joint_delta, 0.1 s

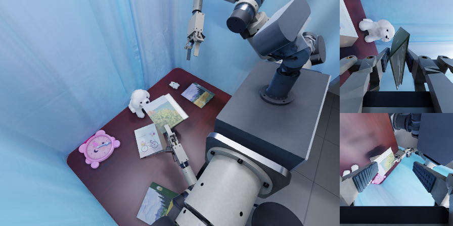R joints -125 -110 71 -42 77 -115 -40, 377 -176 402, -41 66 -63, -65 27 71, 68. L joints 100 92 111 98 24 19 75, 300 104 175, 90 -42 12, -11 5 99, 30. Camera 76 353 821, 35 -43 -83, -77 -64 0

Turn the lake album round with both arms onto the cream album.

R500500500500500500500501 L552520471532492443507470
